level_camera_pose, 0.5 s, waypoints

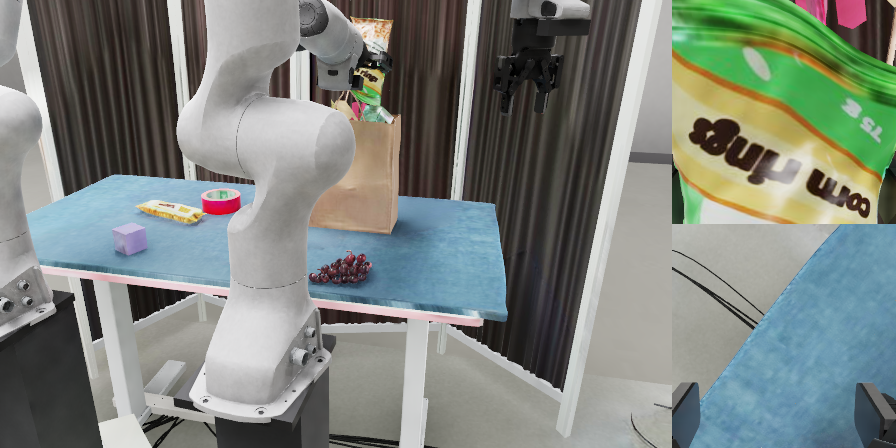R 348 177 1013, -1 100 0, -91 -1 -42, 70. L 69 130 1257, 36 35 87, -92 0 38, 80. Camera 504, 0 37 93, 100 0 0
R587544503499600500409499458070 L517533564536535587408500538080

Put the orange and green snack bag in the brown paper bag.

L517545564536535587408500538080
